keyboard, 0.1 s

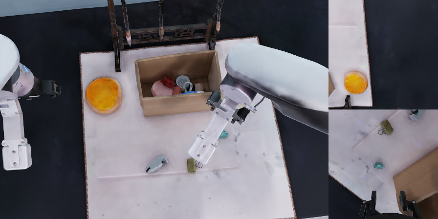R 135 857 311, -1 99 10, -85 -6 53, 46. L -263 801 332, -1 97 22, -100 1 -10, 44. Camera 999, 0 94 35, 100 0 0

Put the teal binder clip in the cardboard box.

R> d1 f9 s3 k1 e1 L> x1
